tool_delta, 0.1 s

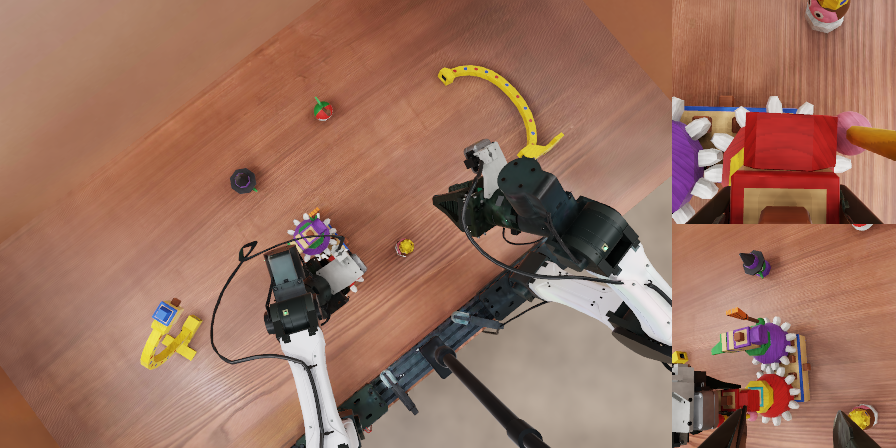R 178 900 128, -65 72 26, 74 50 44, 35. L 3 1111 4, 42 85 30, 61 -2 -79, 31. Camera 1273, 0 100 9, 100 0 0

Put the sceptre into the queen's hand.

R497506505497498501499 L497503505498500500469
